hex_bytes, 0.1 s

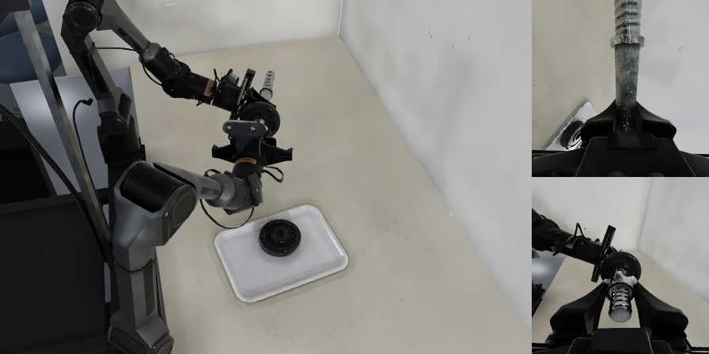R -21 777 855, 11 23 97, 99 -4 -10, 46. L 4 803 969, 94 32 -13, 34 -93 16, 22. Camera 994, 0 73 69, 100 0 0

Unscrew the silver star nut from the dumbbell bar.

8008008007FC80056799C800800800800800800FFF
